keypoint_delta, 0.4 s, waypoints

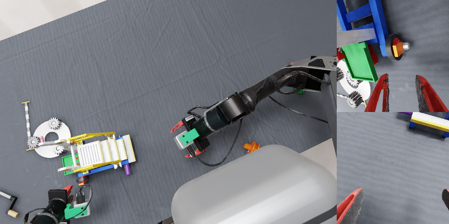R 45 827 99, -60 75 -29, -52 -8 85, 87. L -312 836 -64, 4 91 42, 1 42 -91, 26. Camera 923, 0 97 23, 100 0 0

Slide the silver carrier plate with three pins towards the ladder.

R470507497483488495490490509 L457491514498504484500504494
